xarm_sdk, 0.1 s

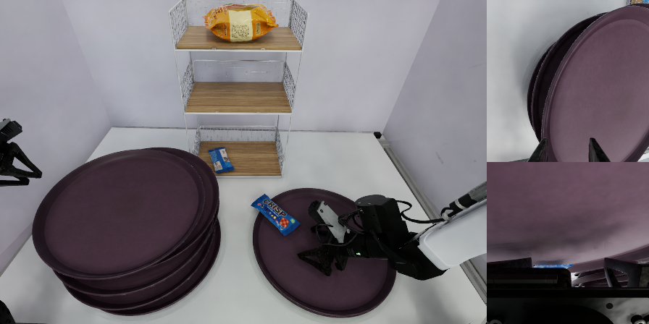R 247 -162 33, 36 72 -59, -84 52 12, 92. L 268 444 227, 33 -36 -87, 18 -88 44, 33. Camera -84 5 589, 75 0 -66, 1 -100 1
right.set_servo_cartesian([246.8, -161.9, 32.7, 169.0, 52.8, -130.6])
right.set_gripper_position(817)
left.set_servo_cartesian([267.6, 444.3, 227.4, 153.2, -13.0, 18.2])
left.set_gripper_position(293)

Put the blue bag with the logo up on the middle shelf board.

right.set_servo_cartesian([278.3, -133.2, 49.8, 168.8, 57.8, -140.2])
right.set_gripper_position(830)
left.set_servo_cartesian([267.7, 444.4, 227.5, 153.2, -13.0, 18.2])
left.set_gripper_position(301)
